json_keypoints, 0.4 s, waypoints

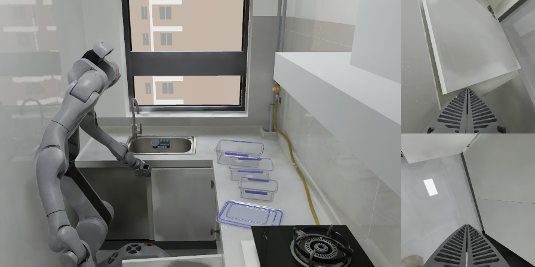R 187 -674 -93, 44 -16 -88, 83 -30 47, 0. L 121 571 -110, 30 65 -70, -29 -64 -71, 0. Base. Camera 437 -1584 978, 2 94 -34, 100 -2 0
{"right": {"points": [134.3, -654.3, 13.4, 178.8, -670.5, -97.3, 195.4, -676.5, -87.9]}, "left": {"points": [84.7, 493.4, -25.5, 118.2, 564.5, -116.7, 124.0, 577.3, -102.4]}, "base": [0.0, 0.0, 0.000]}

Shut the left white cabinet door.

{"right": {"points": [134.7, -653.7, 13.2, 179.3, -670.2, -97.4, 195.8, -676.3, -88.1]}, "left": {"points": [95.7, 491.8, -25.7, 128.2, 562.5, -117.6, 134.3, 575.3, -103.4]}, "base": [0.2, 0.7, 0.001]}
